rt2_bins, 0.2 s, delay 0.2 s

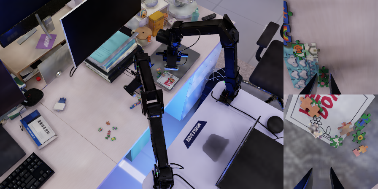R 340 -242 62, 0 0 -100, 84 54 0, 22. L 375 -35 19, 1 -1 -100, 98 -20 2, 17. Camera -120 610 1219, 33 -43 -84, -79 -61 0

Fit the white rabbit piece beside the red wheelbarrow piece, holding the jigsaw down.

0 128 128 128 128 128 128 190 128 128 129 128 128 128 207
